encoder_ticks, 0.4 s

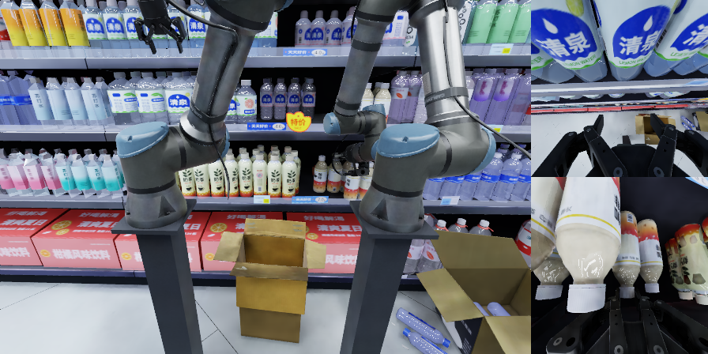R joints -76 -116 -135 -132 -93 -2, 536 -294 182, 87 28 -41, -31 95 0, 29. L joints -46 -54 -111 -86 72 41, 371 358 604, 45 -2 -89, -2 -100 2, 88. Camera -575 -2 561, 92 3 -40, 3 -100 0
1184,727,515,544,994,2029,29,1520,1433,787,1064,2871,2515,88

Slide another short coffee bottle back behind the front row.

1189,732,509,550,999,2031,0,1520,1433,787,1064,2871,2515,88
